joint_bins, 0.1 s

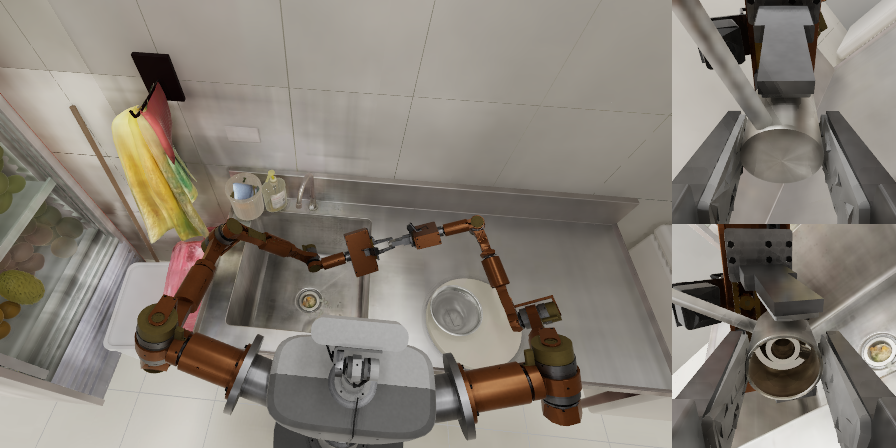R joints 135 -71 -103 -63 104 86 -31, 506 -141 526, -16 93 -34, 73 -12 -67, 23. L joints 17 83 27 -69 82 54 -130, 504 -121 518, 35 -93 15, -66 -35 -67, 24. Camera -187 35 1641, 56 3 -83, 9 -100 2

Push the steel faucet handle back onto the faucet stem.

128 127 128 128 128 128 127 130 128 128 128 128 128 128 128 0
